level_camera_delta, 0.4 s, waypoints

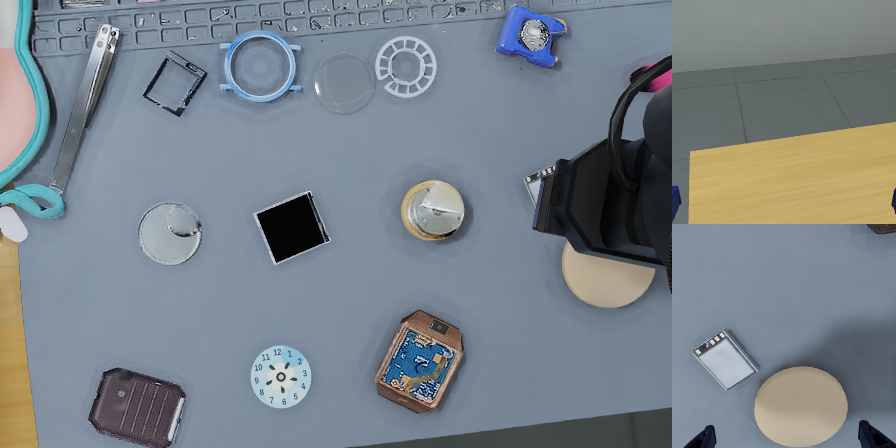R 212 651 3, 0 100 1, 98 0 -19, 69. L -218 490 229, 13 29 95, 99 -4 -12, 103. Camera 703, 8 100 1, 100 -8 0

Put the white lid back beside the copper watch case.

R506501481500499500501
